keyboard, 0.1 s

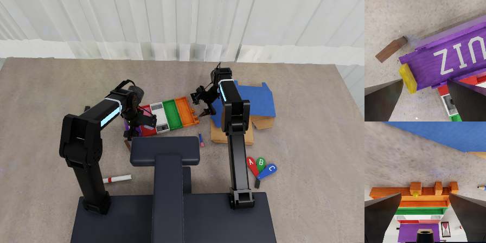R 92 903 581, -51 85 -15, 28 -1 -96, 77. L -198 844 431, 0 100 0, 9 0 100, 61. Camera 945, 1 87 49, 100 -1 0

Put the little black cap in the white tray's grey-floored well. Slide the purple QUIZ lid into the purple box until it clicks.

L> w2 x7
